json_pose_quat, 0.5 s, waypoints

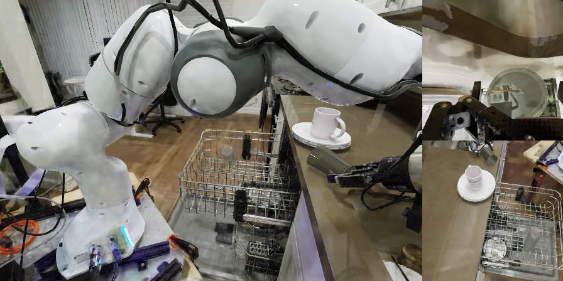R 526 -327 241, 10 82 -56, -99 13 2, 89. Camera -31 -491 580, 53 72 -45, 81 -59 0
{"arm": {"position": [0.526, -0.327, 0.241], "rotation": [0.346, -0.578, 0.669, 0.314], "gripper": 0.089}}

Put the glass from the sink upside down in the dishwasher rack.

{"arm": {"position": [0.526, -0.327, 0.245], "rotation": [0.361, -0.577, 0.661, 0.317]}}
